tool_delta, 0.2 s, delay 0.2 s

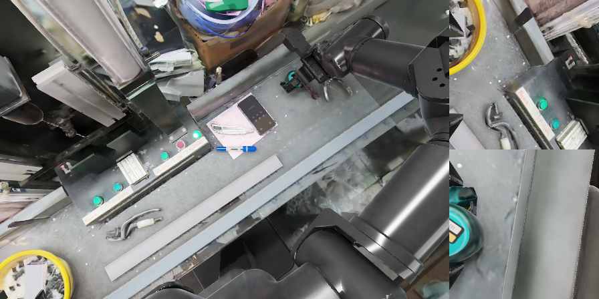R 249 741 405, -18 97 19, 71 0 70, 82. L -456 547 -225, 0 84 53, 100 0 0, 83. Camera 759, 0 98 20, 100 0 0

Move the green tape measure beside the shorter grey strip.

R506494469500500500478 L500500500500500500501
